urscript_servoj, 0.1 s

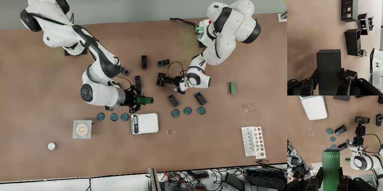R joints 69 6 -36 -93 36 119 119, 497 -32 496, 6 61 -79, -100 10 0, 35. L joints -25 24 -9 -140 -93 132 68, 318 126 48, -22 -80 -57, -14 -55 82, 44. Camera 584 -39 1525, -11 1 -99, 7 100 0
servoj([1.2059, 0.1048, -0.6302, -1.6255, 0.6327, 2.0852, 2.0756]) # right
rq_move(153) # right
servoj([-0.4410, 0.4236, -0.1550, -2.4361, -1.6247, 2.3038, 1.1794]) # left
rq_move(126) # left

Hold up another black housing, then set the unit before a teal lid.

rq_move(255) # right
servoj([-0.3867, 0.5227, -0.1466, -2.3819, -1.6416, 2.1945, 1.2644]) # left
rq_move(241) # left
